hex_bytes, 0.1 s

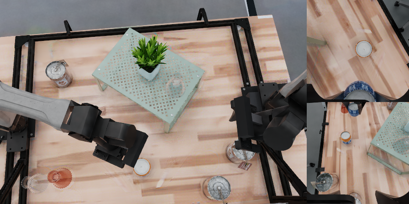R 231 742 161, -65 76 -1, 0 1 100, 74. L -122 831 143, 31 94 -14, -41 0 -91, 60. Camera 993, 0 95 33, 100 0 0

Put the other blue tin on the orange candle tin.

8008008008008008000008B384588880B7FA7E4452
